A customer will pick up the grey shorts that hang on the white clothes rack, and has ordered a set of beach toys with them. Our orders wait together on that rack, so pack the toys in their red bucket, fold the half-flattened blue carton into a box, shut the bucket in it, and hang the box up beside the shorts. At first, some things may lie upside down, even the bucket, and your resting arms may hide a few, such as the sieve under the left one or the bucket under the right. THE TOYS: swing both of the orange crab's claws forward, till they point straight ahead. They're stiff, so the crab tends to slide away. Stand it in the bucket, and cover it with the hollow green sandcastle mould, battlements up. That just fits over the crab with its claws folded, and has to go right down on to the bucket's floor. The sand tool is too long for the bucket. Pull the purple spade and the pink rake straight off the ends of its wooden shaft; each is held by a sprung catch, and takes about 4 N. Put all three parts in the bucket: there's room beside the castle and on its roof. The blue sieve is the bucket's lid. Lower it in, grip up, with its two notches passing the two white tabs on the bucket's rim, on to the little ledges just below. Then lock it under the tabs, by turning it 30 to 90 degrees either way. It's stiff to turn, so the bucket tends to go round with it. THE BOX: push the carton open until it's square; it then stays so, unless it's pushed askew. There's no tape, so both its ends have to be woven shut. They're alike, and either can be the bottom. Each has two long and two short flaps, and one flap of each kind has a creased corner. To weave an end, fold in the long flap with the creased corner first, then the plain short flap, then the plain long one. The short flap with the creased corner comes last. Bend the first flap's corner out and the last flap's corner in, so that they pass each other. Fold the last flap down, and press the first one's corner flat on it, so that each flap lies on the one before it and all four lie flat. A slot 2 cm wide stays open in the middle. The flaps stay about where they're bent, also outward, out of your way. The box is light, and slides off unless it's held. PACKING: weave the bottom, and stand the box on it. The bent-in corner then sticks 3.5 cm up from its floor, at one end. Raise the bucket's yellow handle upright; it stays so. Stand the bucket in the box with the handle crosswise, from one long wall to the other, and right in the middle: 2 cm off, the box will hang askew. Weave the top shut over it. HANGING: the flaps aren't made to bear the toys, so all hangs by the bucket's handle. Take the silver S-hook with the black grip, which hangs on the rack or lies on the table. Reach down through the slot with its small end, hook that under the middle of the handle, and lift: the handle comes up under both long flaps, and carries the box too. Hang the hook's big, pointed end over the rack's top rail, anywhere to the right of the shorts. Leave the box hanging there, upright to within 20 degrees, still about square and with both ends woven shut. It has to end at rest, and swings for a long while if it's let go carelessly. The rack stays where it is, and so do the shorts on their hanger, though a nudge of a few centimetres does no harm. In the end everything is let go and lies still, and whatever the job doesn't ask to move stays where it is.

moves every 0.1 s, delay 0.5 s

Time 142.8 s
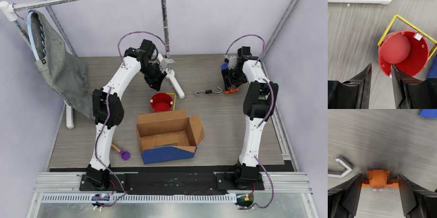C560 R589732424491594533595499530060 L488705403553584510540485409030

R497508495497499500500 L498505499
R497508495497499500500 L498505499
R497508495497499500500 L499505501
R497508495497499501500 L499505501
